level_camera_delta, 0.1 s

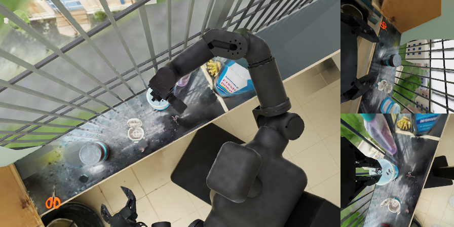R -47 1242 209, -7 99 7, -67 1 -74, 23. L -256 1177 -241, -57 59 58, 73 4 68, 103. Camera 1407, 0 100 9, 100 0 0

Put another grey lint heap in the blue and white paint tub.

R497500501500500500477
